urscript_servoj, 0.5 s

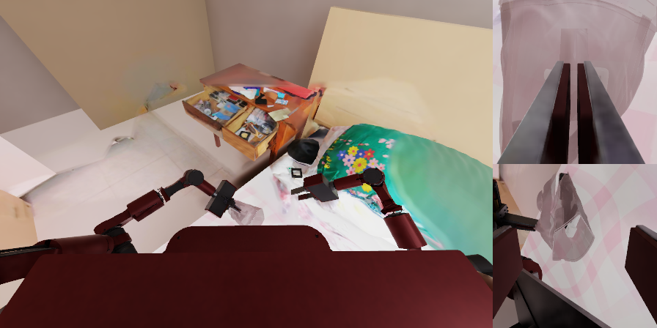R joints 122 -61 -109 -83 79 84 24, 461 -226 264, 12 73 -67, -5 -67 -74, 55. L joints -111 -87 141 -77 -59 68 81, 441 47 152, -22 -67 -71, -88 45 -15, 3. Torso joints 39. Base. Camera 95 3 938, 63 0 -78, -1 -100 0
servoj([2.1285, -1.0627, -1.9061, -1.4468, 1.3847, 1.4720, 0.4133]) # right
rq_move(102) # right
servoj([-1.9364, -1.5222, 2.4651, -1.3352, -1.0343, 1.1833, 1.4224]) # left
rq_move(246) # left
set_torso([0.039])
set_base([0.000, 0.000, 0.0000])

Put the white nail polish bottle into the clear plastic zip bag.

rq_move(103) # right
servoj([-1.9568, -1.5464, 2.5513, -1.2945, -0.9245, 1.1928, 1.4170]) # left
rq_move(255) # left
set_base([0.000, 0.000, 0.0005])
